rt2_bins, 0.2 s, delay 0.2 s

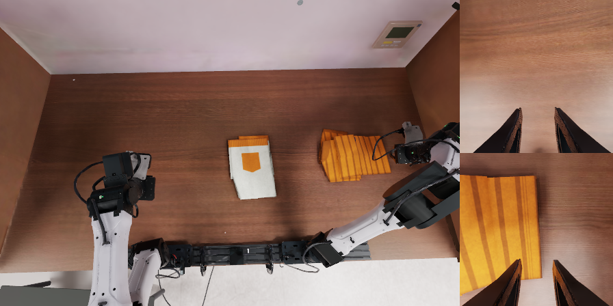R 320 -593 73, 30 -6 -95, -1 -100 6, 31. L 218 287 158, 38 8 -92, -6 -99 -11, 31. Camera 27 30 901, 36 -2 -93, -3 -100 1

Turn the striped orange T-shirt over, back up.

0 128 129 114 129 128 130 167 128 128 128 128 128 128 168
